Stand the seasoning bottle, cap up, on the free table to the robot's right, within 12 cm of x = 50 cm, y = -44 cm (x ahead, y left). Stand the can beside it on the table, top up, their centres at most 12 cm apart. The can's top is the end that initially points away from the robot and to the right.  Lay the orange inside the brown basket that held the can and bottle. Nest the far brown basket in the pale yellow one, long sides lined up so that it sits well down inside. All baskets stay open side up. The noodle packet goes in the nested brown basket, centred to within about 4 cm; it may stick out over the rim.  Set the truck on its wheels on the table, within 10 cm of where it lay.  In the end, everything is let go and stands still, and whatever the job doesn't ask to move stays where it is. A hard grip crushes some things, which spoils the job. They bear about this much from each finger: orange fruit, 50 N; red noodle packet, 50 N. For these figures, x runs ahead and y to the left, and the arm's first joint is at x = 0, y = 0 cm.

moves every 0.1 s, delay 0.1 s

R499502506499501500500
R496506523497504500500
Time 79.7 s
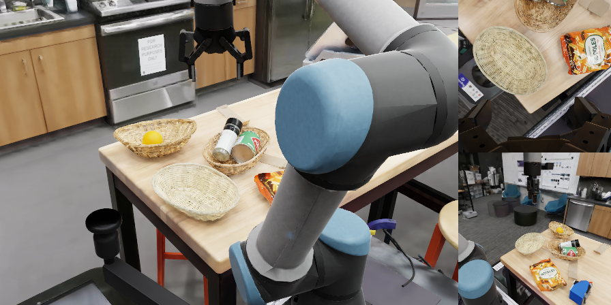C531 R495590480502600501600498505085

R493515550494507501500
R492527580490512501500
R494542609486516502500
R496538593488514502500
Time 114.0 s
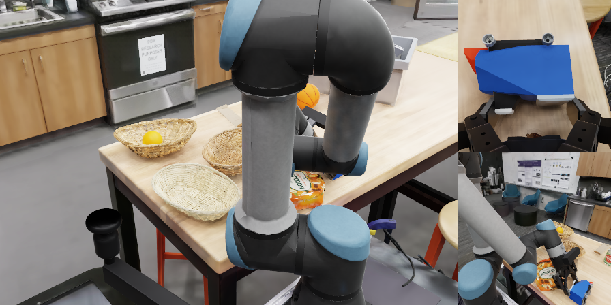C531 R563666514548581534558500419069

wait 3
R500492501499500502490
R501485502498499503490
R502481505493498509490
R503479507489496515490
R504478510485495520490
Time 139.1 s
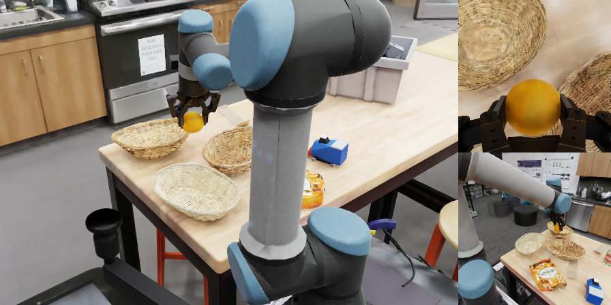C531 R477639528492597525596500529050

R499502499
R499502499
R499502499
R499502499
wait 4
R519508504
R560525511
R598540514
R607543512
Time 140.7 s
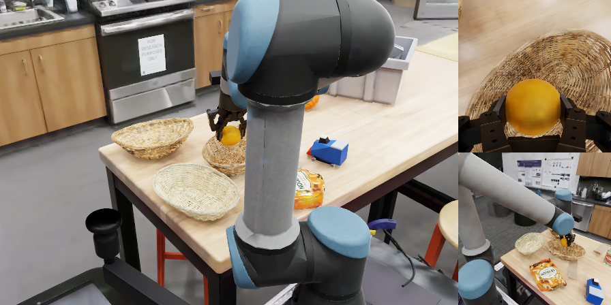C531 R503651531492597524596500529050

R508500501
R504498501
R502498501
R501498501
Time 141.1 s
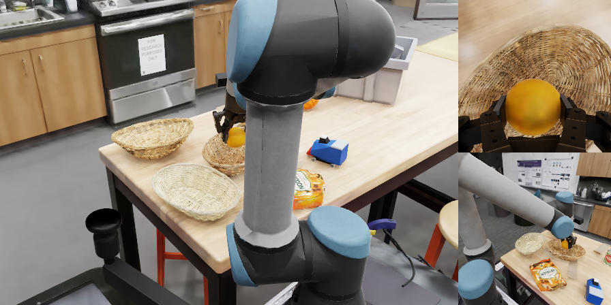C531 R506652531492597524596500529050

hold
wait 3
R499506500
R499512500
R499518500
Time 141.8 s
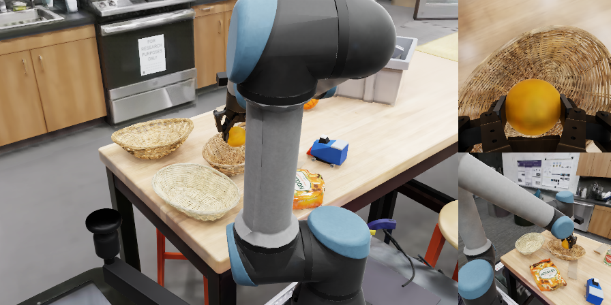C531 R506652532492597525596500529050

R499523499
R499525499
R499527499
R499525499
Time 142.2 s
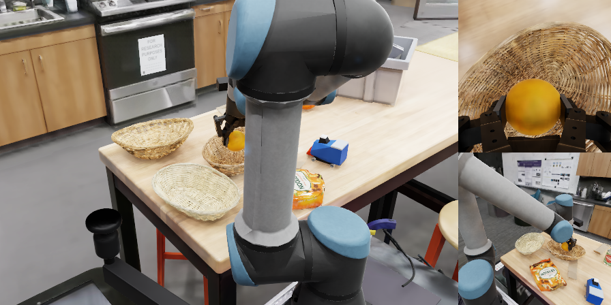C531 R506656532492596525596500529050

R499520498
R499515498
R499511498499500499523
R499507498499500499523
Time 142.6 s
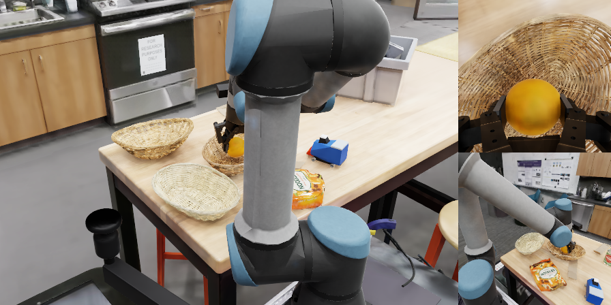C531 R506660532492596525596500529050

R499505499499500500523
R500504499499500500523
R500504499499500500522
R500503499499500500508
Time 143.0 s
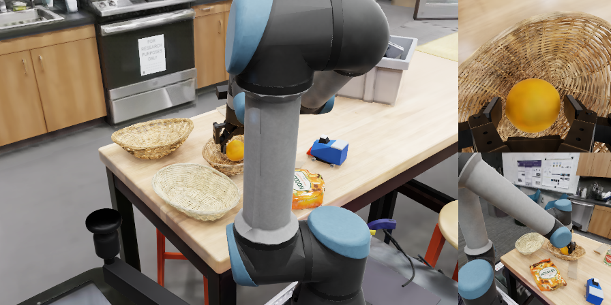C531 R506661532492597525596500529069

R500503499
hold
hold
hold
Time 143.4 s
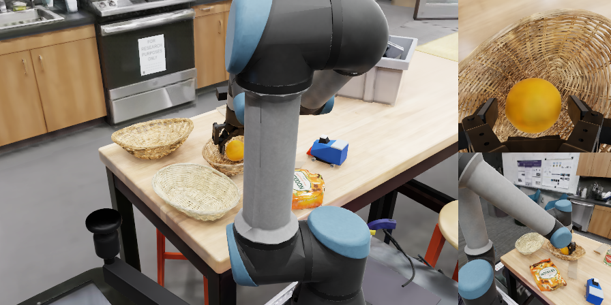C531 R506662532493597524596500529072

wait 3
R500483500
R499467500
R497462500501500499490
R494461501501500497490
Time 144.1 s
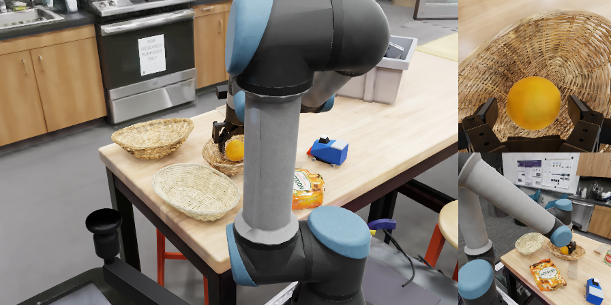C531 R506659531493597524596500529072

R490466501501500495473
R487470501501499493473
R489478501501499494479
R491484501501499496483
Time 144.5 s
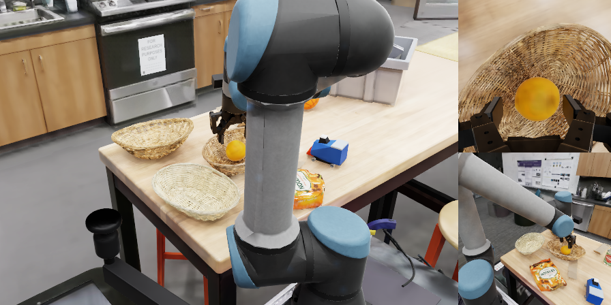C531 R504652531496597524596497529058

R495489501501499498491
R497492501
R498494502
R499495502
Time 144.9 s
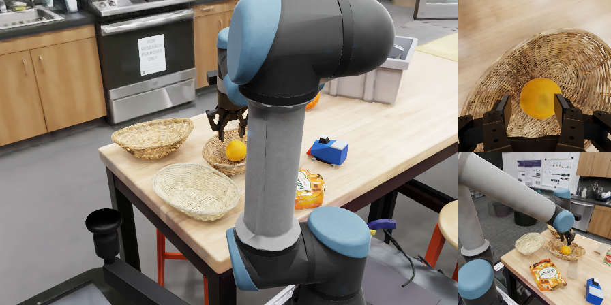C531 R503650531498597524595494530045

R499496502
R500497501
R500498501
hold
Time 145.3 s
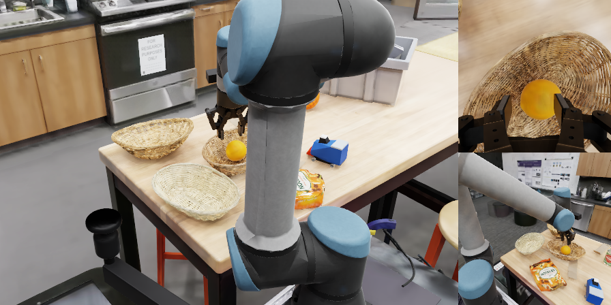C531 R503649531498597524595494530045

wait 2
R498500501
R492499505498501498500
R482497510496501496500
R468495516494501493500
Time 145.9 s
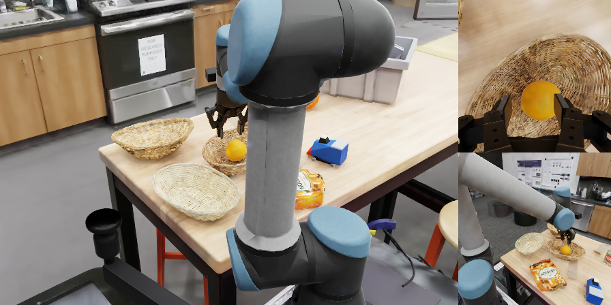C531 R502648532499597524595494530045

R454493521492500490500
R438492524491500486500
R423491525491499483500
R408492523492498480500
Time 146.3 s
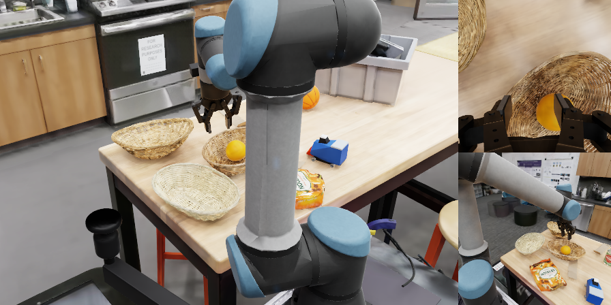C531 R492645537506598519595488530045

R395494517494498478500
R385496510496496476500
R378498500499495475500
R375501490502494475500
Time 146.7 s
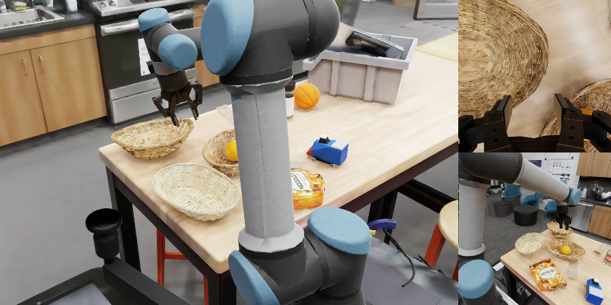C531 R468643542523596514591474533045

R376503480504493476500
R381506472506493477500
R391507467507492479500
R405508465508492482500
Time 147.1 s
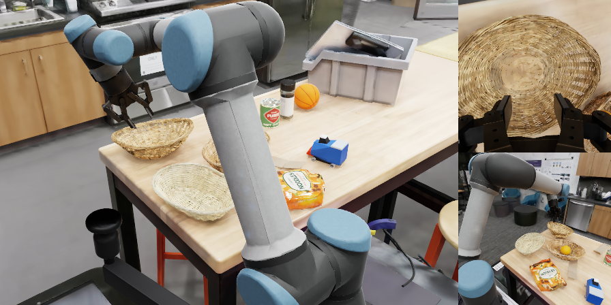C531 R439642539541590518582456536045

R422509467507493486500
R443508473506495490500
R463508482504497493500
R479507489502498496500
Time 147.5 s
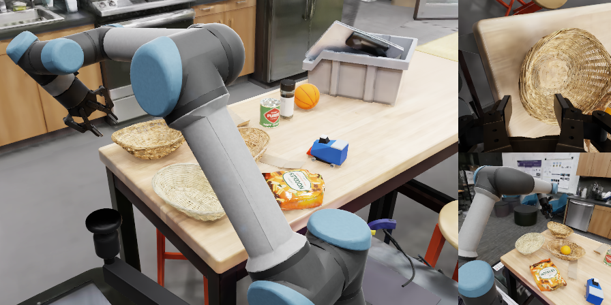C531 R419643531550583526573444538045

R490506494
R495505497
R498505499
R499505499
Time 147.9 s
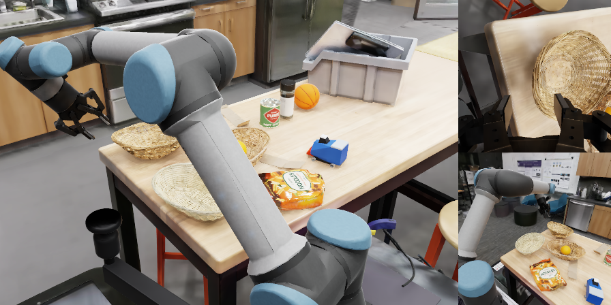C531 R415643529551581528572442538045

R500505500
R500504500
R500502500
hold
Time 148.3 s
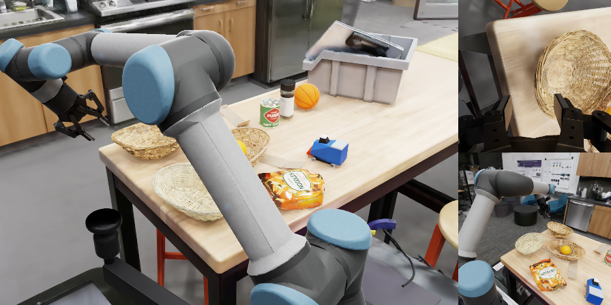C531 R415644529552581528571441538045

hold
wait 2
R503503503500501500493
R506507507500502500493
R509510510500503500493
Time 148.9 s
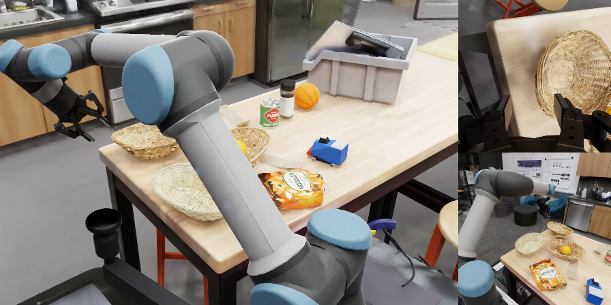C531 R415645529552581528571441538045

R512514513500504500490
R513515514500505500500
R514517513500504500500
R514519512
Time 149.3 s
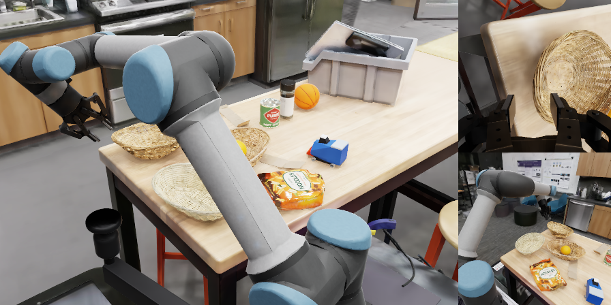C531 R417647531553581526572441536037

R515520510
R515521509
R515521508
R514519508
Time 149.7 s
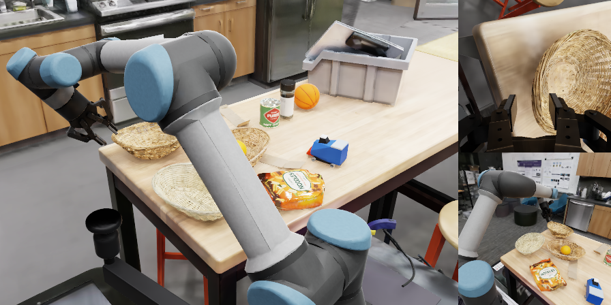C531 R420652534553581525573441535035

R512514507
R510510505
R507505504500500500466
R505501503500500500466
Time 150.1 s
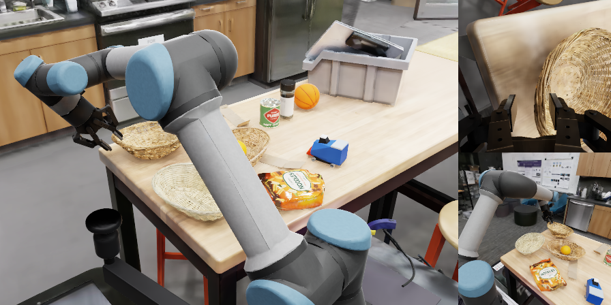C531 R423657535554581525573441535035

R504498502500500500466
R503497502
R502497502500500501475
R502497502500500501489
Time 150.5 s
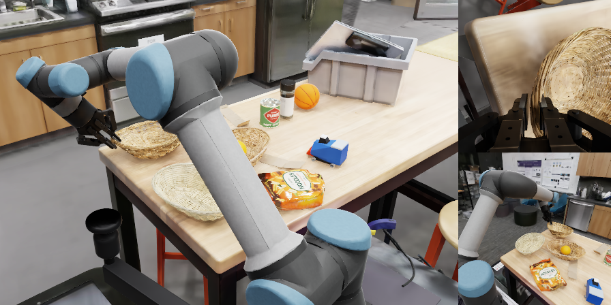C531 R423657535554581525573441535009

R502498501500500501494
R502498501500500500494
R501498501500500500494
R501498501
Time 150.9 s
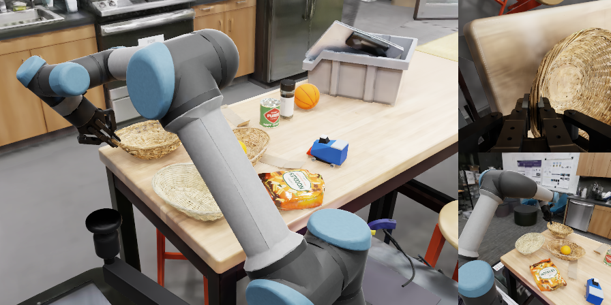C531 R424657536553581525573441535006

R501498500
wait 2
R501487500
R502475499
R506468494501504501494
R510464489501508501494
R520457479501515501494
R528450470501521501494
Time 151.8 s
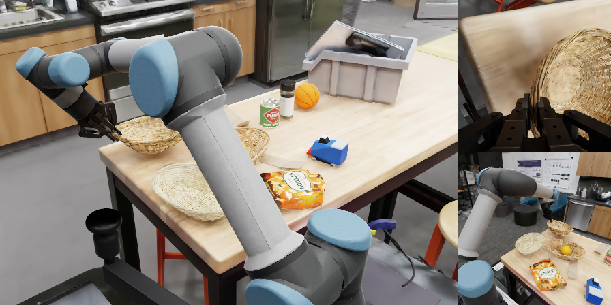C531 R425651534554581524574441533006

R535444463501525501494
R539440458502528501494
R531453467502522500494
R521467477501515500494
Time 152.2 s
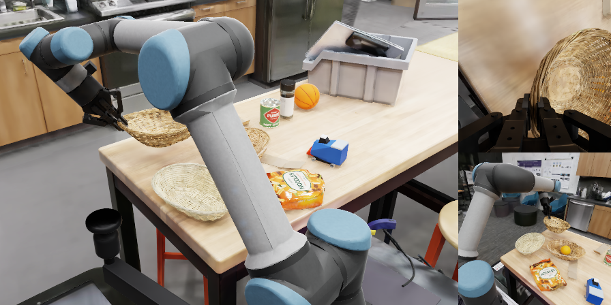C531 R433638526557581513579441518006

R512480487501509500494
R505489494501504500494
R502494497
R500497499
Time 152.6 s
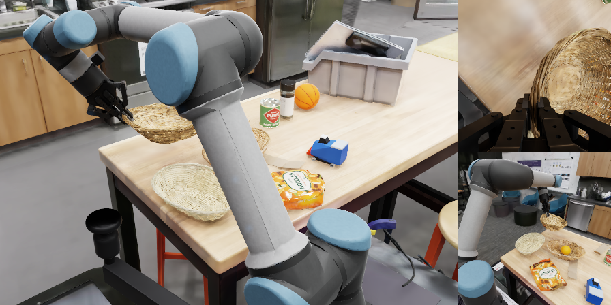C531 R437632522558581508580441510006

hold
hold
hold
hold
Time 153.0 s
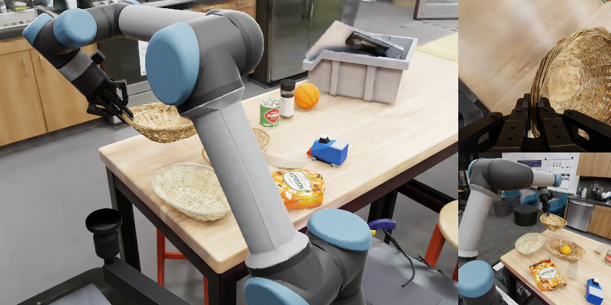C531 R437632522558581508580441509006

R503502497500502501494
R512506489500510502494
R525511477500520503494
R540516464501531503494
R551521452501541503494
R557523443501547502494
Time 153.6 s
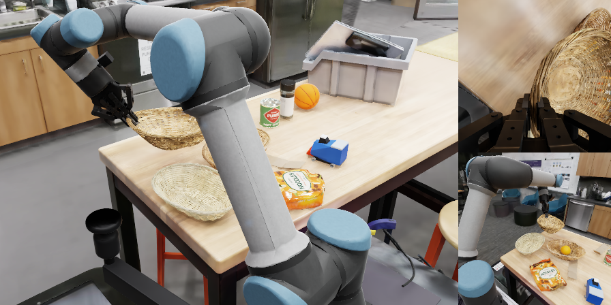C531 R442633517557582501582443497006

R556523439501549500494
R550521442500545499494
R539516452500536498494
R526511467500524498494
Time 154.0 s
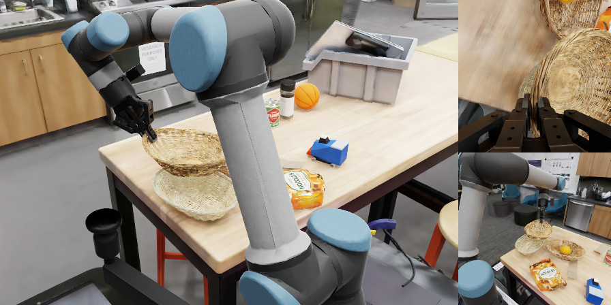C531 R455638504552583481576444466006

R516507480500515499494
R509505489499508499494
R505503495499504499494
R503503497
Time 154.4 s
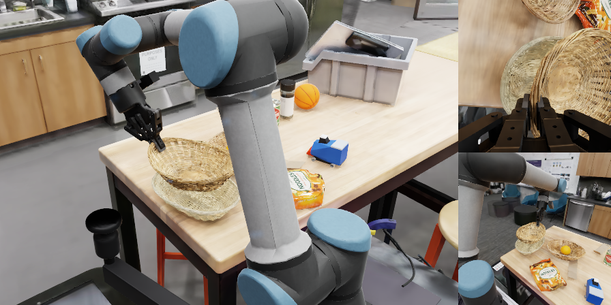C531 R460640498549583473569444454006

R502502498
R501502499
hold
hold
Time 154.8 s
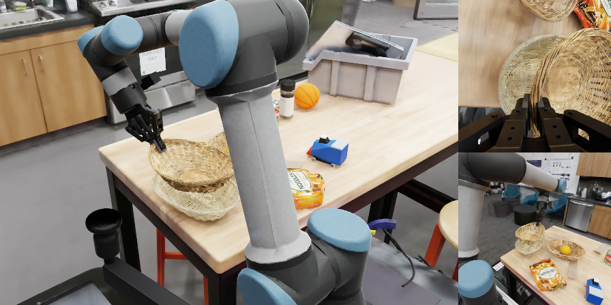C531 R460640497550582472568443453006

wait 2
R500507500
R500513500
R500518500
R500522500
R500524501
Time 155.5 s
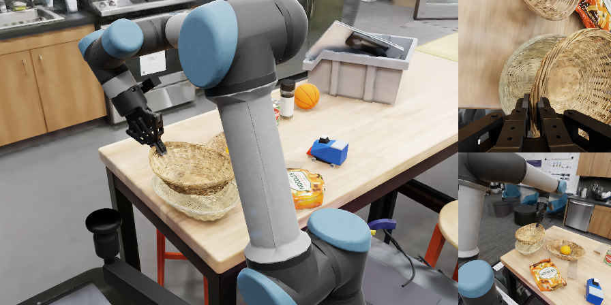C531 R460643497550582471568443454006

R500525501
R499521501
R500517501
R500512500
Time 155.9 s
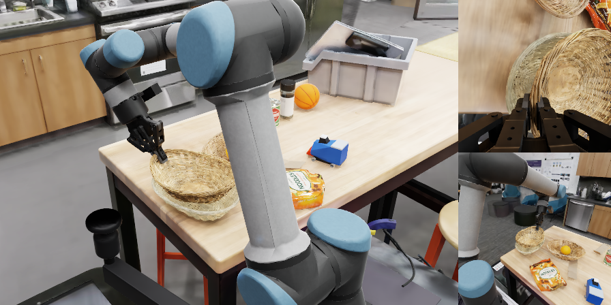C531 R460648497550582471568443454006

R500508500500500500524
R500505500500500500524
R500503500500500500524
R499501501500500501524
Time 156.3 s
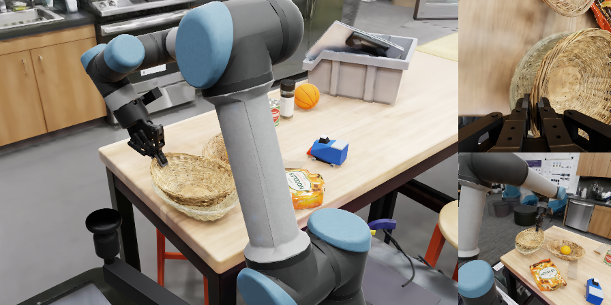C531 R460650497550582471568443454009

R499501501500500501518
hold
hold
hold
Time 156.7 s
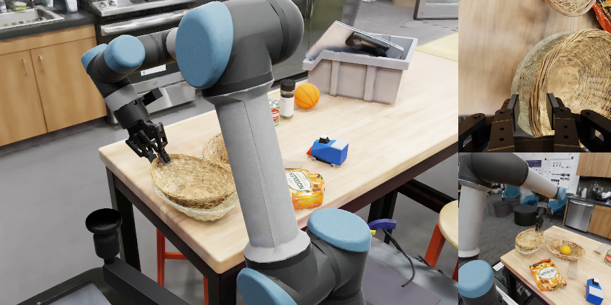C531 R460651497549582471568443454030

hold
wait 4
R494488503500500499509
R488477507500500499509
R488474508501500500513
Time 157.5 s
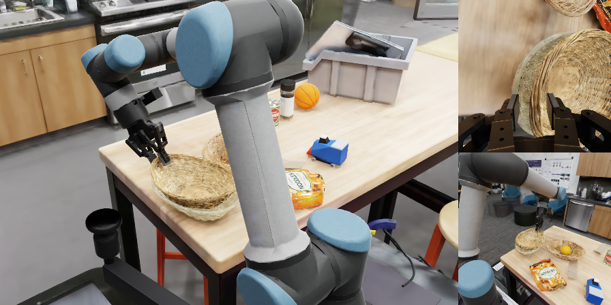C531 R460650497549582471568443454030

R489475507501500501513
R495476504503501503515
R499477502503501504511
R501482501503501504509
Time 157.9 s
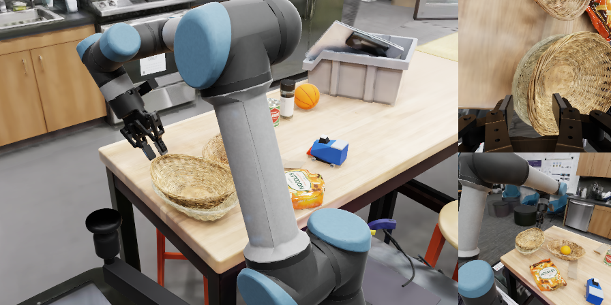C531 R458644499549583471568444453042

R501486500503501503507
R501491500
R501494500
R500496500
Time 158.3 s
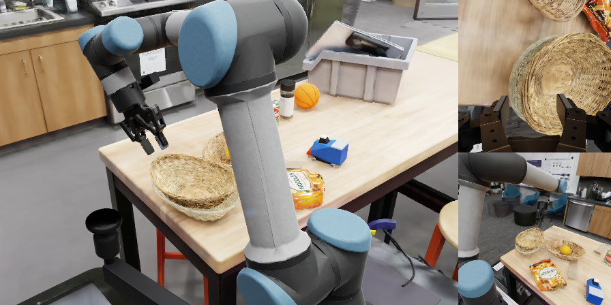C531 R458641499546584473569446452050

R500497500
R500497500
hold
hold
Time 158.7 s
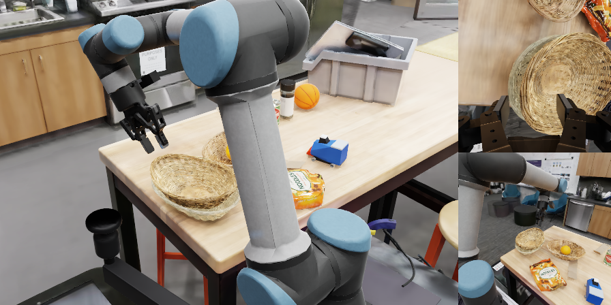C531 R458640499546585473569447451050

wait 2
R505500502499500501500
R518497507499502503500
R539493514499503507500
R564488520499505512500
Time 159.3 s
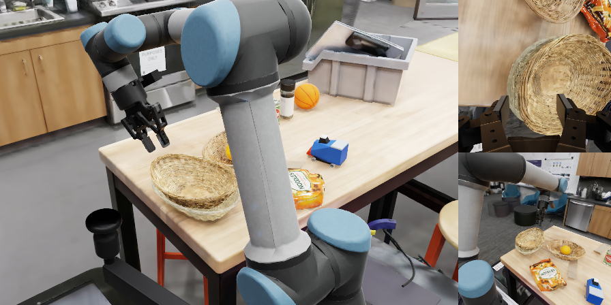C531 R460640500545585473569448451050

R589486523501507516500
R610486520503509520500
R625489513505510522500
R599493507505508518500
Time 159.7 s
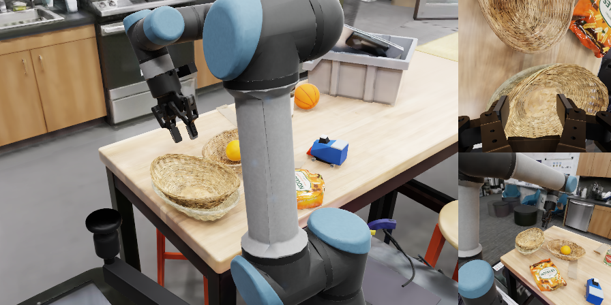C531 R479636505532590471572457446050

R602498497508507518500
R603505488511507517500
R608511479514507517500
R607519471517507516500
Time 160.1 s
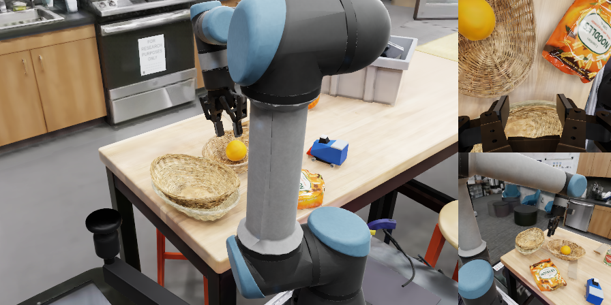C531 R505635506516596475574472439050

R598525466518507513500
R585530464518506510500
R569531466517505506500
R553529471515504504500
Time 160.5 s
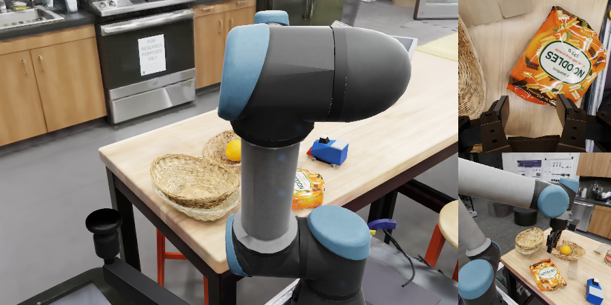C531 R530640498503599489572490432050

R537523478511502502500
R523516486507501501500
R513510492504500500500
R506506496
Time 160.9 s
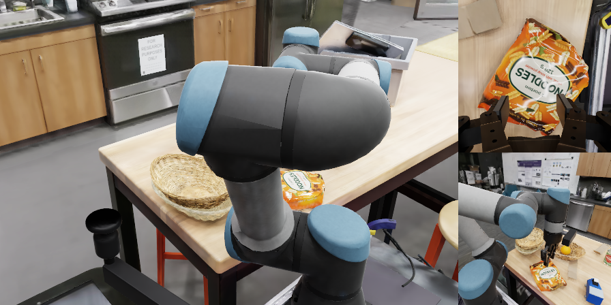C531 R540646492500600499571499429050

R503503498
R501502500
hold
hold
